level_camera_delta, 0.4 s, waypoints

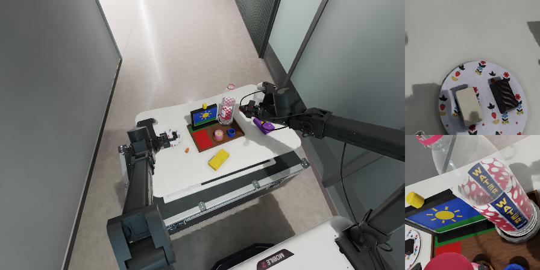R 161 508 466, -56 51 66, 80 53 27, 30. L -182 631 410, 4 63 77, 96 -24 15, 41. Camera 709, 0 83 56, 100 0 0

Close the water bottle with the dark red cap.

R502482513527497495470 L446520504481499519501
